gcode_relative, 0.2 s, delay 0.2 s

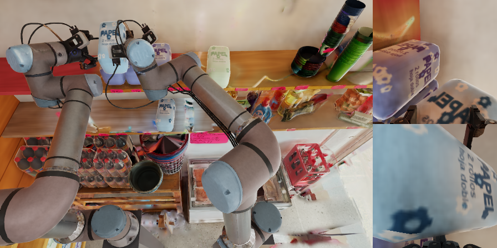R 603 224 566, 81 33 -49, 51 2 86, 0. L 595 351 572, 79 -43 -44, 50 2 87, 68. Camera -160 0 1096, 57 0 -82, -2 -100 -1

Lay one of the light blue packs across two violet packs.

T1 G91 G1 X9.1 Y-1.2 Z-5.4 A-0.3 B2.0 C-0.4 S0.0
T2 G91 G1 X9.9 Y-1.3 Z-5.0 A0.1 B2.0 C-0.3 S67.7
